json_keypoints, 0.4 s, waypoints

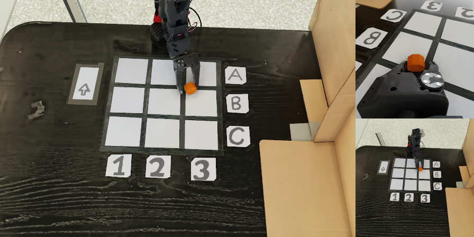R 182 85 16, 73 37 -57, 45 -89 -1, 38. Camera 767 82 803, -52 -2 -85, -10 99 3
{"arm": {"points": [94.2, 40.4, 84.9, 168.8, 110.8, 16.4, 194.8, 59.4, 16.0]}}

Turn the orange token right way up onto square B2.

{"arm": {"points": [92.7, 43.6, 84.9, 163.3, 120.2, 16.9, 194.8, 62.6, 16.5]}}
